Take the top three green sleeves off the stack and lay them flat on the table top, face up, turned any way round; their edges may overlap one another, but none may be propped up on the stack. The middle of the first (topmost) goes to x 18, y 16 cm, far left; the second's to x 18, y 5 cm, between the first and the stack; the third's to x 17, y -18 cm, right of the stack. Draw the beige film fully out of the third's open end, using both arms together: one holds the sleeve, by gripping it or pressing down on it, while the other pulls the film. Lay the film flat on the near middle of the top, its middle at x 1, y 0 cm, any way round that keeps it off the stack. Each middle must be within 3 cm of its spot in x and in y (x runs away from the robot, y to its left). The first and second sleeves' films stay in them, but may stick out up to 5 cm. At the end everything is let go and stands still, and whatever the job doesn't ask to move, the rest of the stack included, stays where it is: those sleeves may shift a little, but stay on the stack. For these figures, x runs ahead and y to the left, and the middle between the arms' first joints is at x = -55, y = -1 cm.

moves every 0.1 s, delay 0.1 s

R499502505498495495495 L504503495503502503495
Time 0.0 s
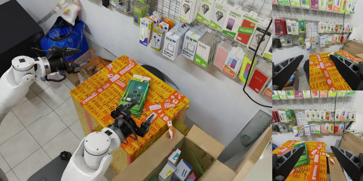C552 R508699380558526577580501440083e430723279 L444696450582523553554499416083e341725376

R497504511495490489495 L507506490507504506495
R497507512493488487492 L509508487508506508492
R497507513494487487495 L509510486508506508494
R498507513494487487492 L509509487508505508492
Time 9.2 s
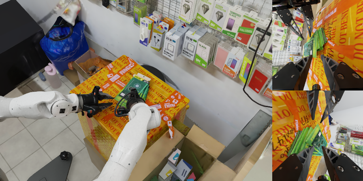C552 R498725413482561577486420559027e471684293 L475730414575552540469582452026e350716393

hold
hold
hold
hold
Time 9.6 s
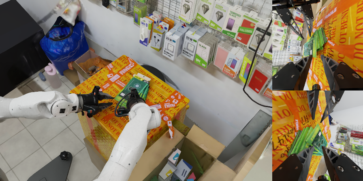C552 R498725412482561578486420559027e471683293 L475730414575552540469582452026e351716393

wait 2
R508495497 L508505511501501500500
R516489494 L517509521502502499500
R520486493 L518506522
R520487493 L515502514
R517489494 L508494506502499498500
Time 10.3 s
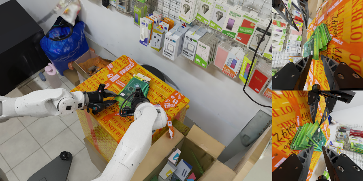C552 R505721410482560577486420559027e472681294 L481733420576551540468583454026e353716392

R515490495 L502490501505499497500
R512490496 L500484498510500493486
R510491497 L499480498514501491486
R509492498 L498478499516500490486
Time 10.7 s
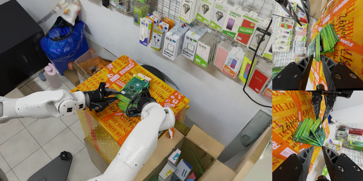C552 R510717407482561578486420559027e473678295 L482727421580538546477591466014e353716391

R508494498 L500477499515500490493
R505496499 L500487498509501494500
R504496499e502492501 L500490500506501496494
R503496500e502491502 L500488500506500496495
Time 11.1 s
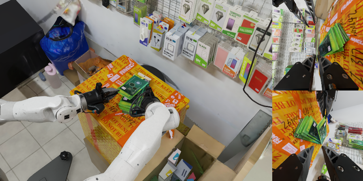C552 R512715407482560578486420558027e473676295 L482719421584521551487597480004e350718390

R505497498 L500489499506500497500
R503499498 L499493499504500498500
R502499499 L499493500
R501499499 L499493500
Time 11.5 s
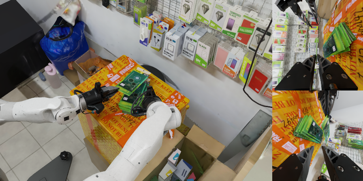C552 R514715406482560578486420559027e474675296 L482716421584516552490598485004e350718391

R501498500 L500491500
R501499500 L500490501
R501499499 L500491501
L499494501
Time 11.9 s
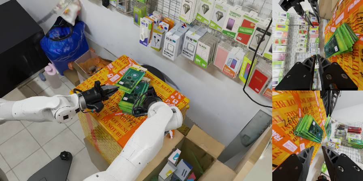C552 R515714406482560578486420559027e474674296 L482713421584516551490598485004e350717391

Re501495501 L499497501
Re501495501 L499498501
hold
hold
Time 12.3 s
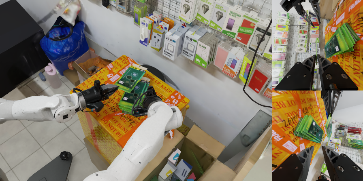C552 R514714406482560578486420559027e474673296 L482713421584516551490598485004e350717392

hold
hold
hold
hold
